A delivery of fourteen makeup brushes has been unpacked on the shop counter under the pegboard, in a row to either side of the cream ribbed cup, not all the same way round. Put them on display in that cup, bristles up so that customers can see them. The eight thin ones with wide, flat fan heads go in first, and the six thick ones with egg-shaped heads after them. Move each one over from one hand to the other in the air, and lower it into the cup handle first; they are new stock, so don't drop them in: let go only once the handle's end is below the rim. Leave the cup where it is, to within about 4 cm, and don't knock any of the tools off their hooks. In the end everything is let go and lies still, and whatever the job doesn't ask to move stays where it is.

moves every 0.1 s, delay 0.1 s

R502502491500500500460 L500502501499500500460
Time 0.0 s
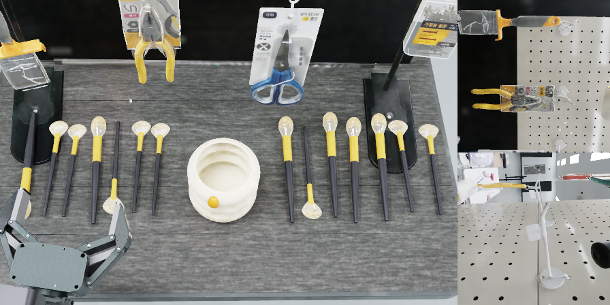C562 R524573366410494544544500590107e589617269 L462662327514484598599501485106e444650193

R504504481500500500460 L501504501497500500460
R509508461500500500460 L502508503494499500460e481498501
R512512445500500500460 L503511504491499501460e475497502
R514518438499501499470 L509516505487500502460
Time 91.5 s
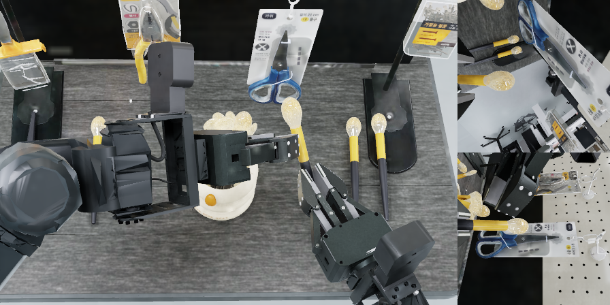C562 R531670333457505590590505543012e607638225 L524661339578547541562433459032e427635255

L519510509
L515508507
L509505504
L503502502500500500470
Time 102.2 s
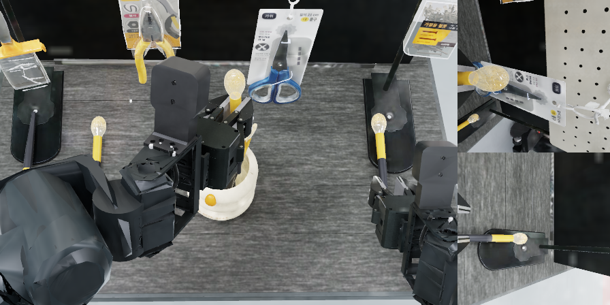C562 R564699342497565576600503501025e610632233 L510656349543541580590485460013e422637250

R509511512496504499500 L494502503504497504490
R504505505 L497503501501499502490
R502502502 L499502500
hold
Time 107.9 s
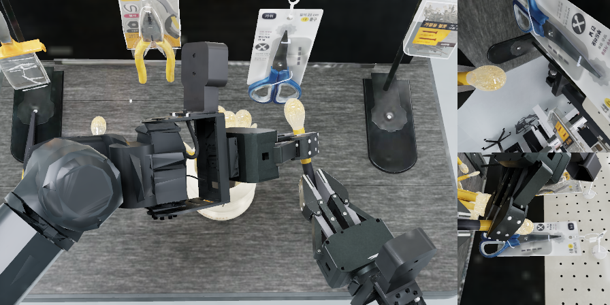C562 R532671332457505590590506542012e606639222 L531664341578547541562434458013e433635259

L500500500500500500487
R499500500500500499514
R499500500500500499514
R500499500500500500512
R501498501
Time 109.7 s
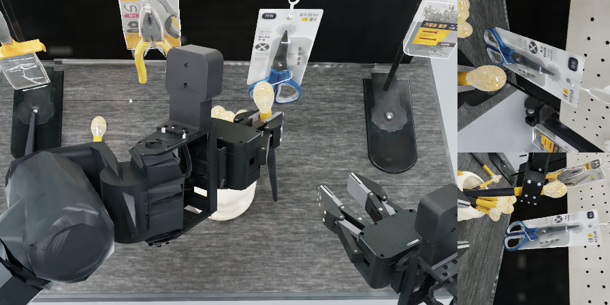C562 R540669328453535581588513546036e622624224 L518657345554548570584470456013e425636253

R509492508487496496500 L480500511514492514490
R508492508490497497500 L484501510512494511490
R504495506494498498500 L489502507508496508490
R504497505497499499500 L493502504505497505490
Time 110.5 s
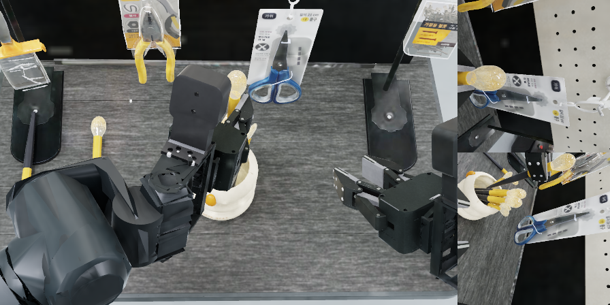C562 R543666332451553569586518548036e625617231 L509656351534539585593499463013e423636252

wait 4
L501508499499500501490
L501516498
L502527496497499501490
L502536494496499501490
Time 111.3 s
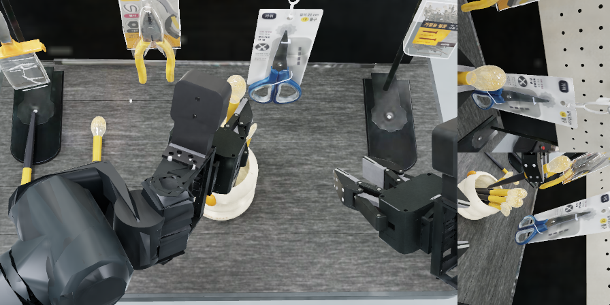C562 R543666332451553569586518548036e625617231 L508660351534540585593499464013e424637251

L502537494496500502490
L502537494496500502490
L502529496497500501490
L502525495497500501490
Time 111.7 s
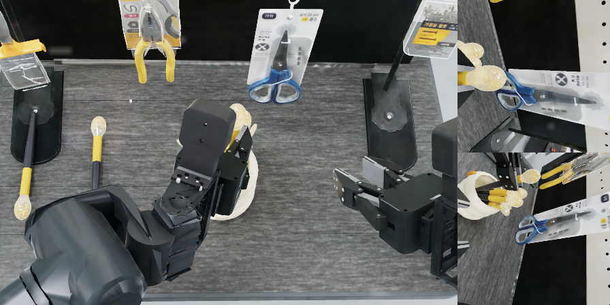C562 R543666332451553569586518548036e625617231 L509674349532545583593499464013e426639249

L501516497
L501511498498500500490
L500505499499500500524
L500502500500500500524
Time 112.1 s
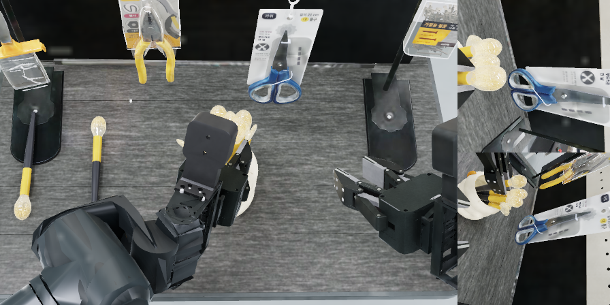C562 R543666332451553569586518548036e625617231 L509680348532548582593499464014e428640249

L500501500500500500520
L500501500500500500506
L501501499
hold
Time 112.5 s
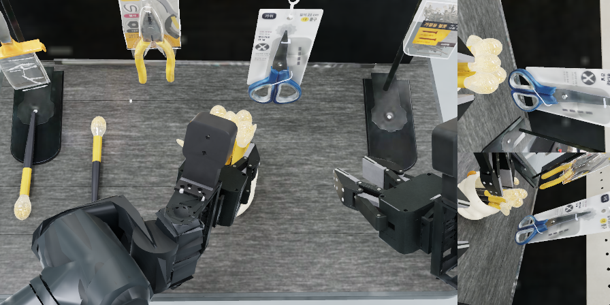C562 R543666332451553569586518548036e625617231 L509680348532548582593499464036e427640248

hold
L496497491
L493494482
L479494475499497500500
L466494472498495500500
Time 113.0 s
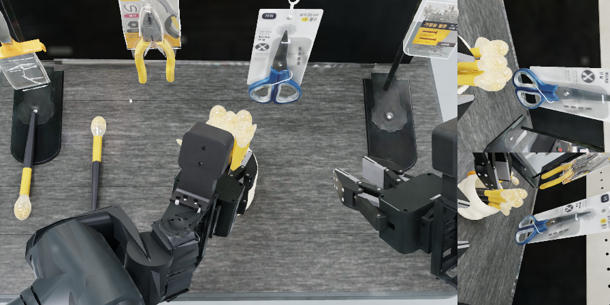C562 R543666332451553569586518548036e625617231 L507679343532548582594499465036e424640245

L447500479497491501500
L434505487497487501500e470496468
L428508493497486501489e474494469
L428511494496485501489
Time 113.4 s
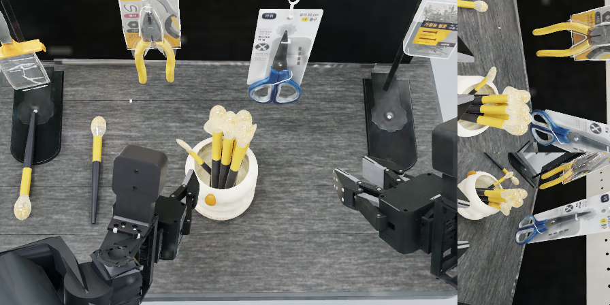C562 R543666332451553569586518548036e625617231 L486679336520551584598499478035e412638235

L429513498495485502492
L432516500494486502500
L448526510492489501500
L465536518491492501500
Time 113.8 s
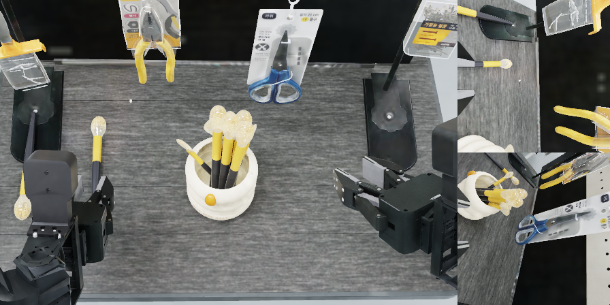C562 R543666332451553569586518548036e625617231 L461684335504557582600499496026e404635228

L489538526490496500500
L503538529490498500500
L508526523494499500500
L505515515497500500500
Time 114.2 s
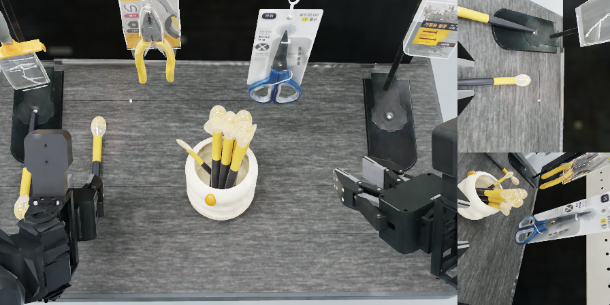C562 R543666332451553569586518548036e625617231 L454701344498569572600500503026e411638236

L502506507
L501501503
hold
hold
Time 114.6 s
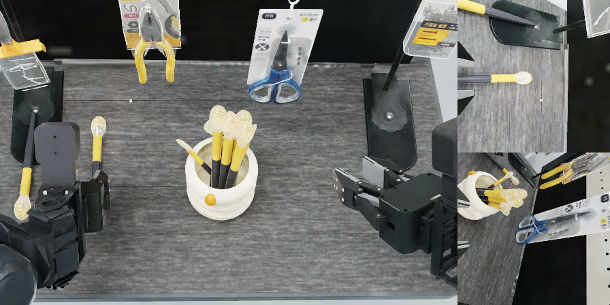C562 R543666332451553569586518548036e625617231 L455704347498570571600500503026e415638240

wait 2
R497499500 L500503507
R494499500499499501500 L500507514499499500500
R485497500497499503500 L499511521
R479496501496499504500 L500514525500498500500
R469493503495498506500 L499517516
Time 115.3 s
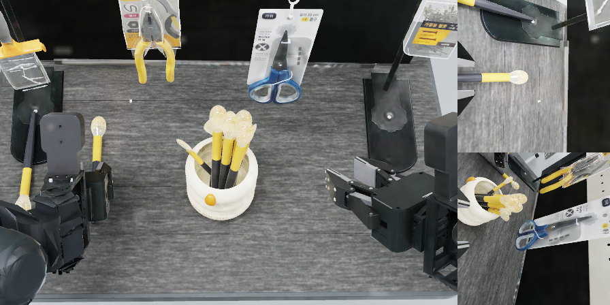C562 R540666331449554567585522548036e623618233 L455708353497571570600500504026e419639244

R464492504494497508500 L501518507
R460490504493497509500 L499515501
R459490503492497508500 L500509500
R458490503493497508500 L499503501500500500474
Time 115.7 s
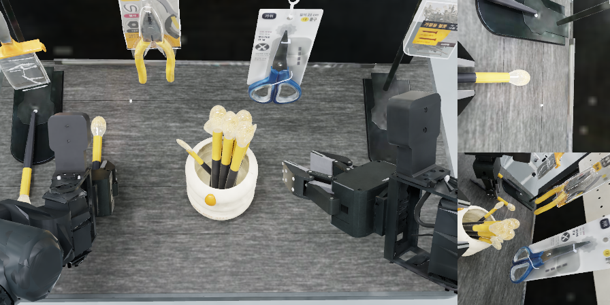C562 R525663332440554559580536548036e616623239 L455714356496571570600500505026e424639247

R457490504493497509500 L500501500500500500474
R458492503492498508500 L500492498500500500485
R458491504493498508500 L500484494500500500488
R459492504493497508500 L503472488505502498488
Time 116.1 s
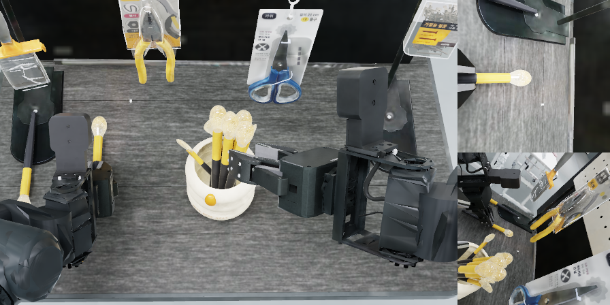C562 R508660333432553551573550546036e606627247 L456713355497571570600501504012e423639246

R460495504493497508500 L507465481508504497488
R465498506494497508500 L516462470515509496490
R470502505494497507500 L524458466521513495490
R479506506495499504500 L529461463522515494490
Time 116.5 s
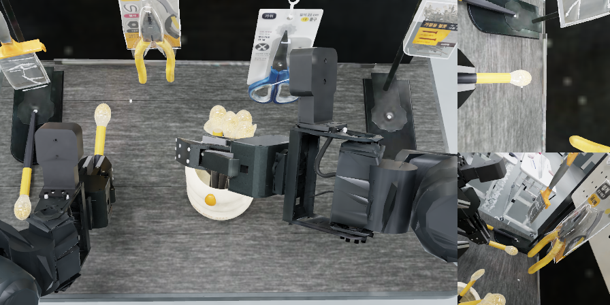C562 R495658335424549543565562544036e597629254 L459699350504560580600497497012e414638238

R483507506496499503500 L530461468523515493490
R489505504498499502500 L528463474522514494490e493501471
R494504503499499501500 L526467478521513494490e500503478
R497502501 L519472485517510495490
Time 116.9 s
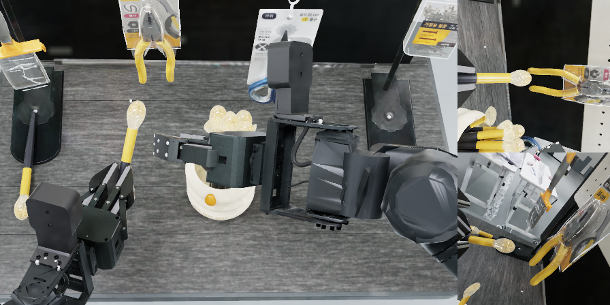C562 R488660337421547539561567542036e591630257 L471681338528529592596493473012e406637224

Re496503498 L514479488513508496490
L510486492509506497490
L506493495505503499490
L502498498
